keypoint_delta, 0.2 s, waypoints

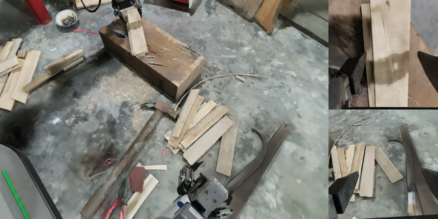R 124 528 57, 54 64 54, 70 0 -71, 84. L -124 665 696, 22 96 15, 95 -25 18, 67. Camera 793, 0 92 40, 100 0 0

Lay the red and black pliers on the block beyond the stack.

R500500500497500503503500497 L501501499504498501495501500
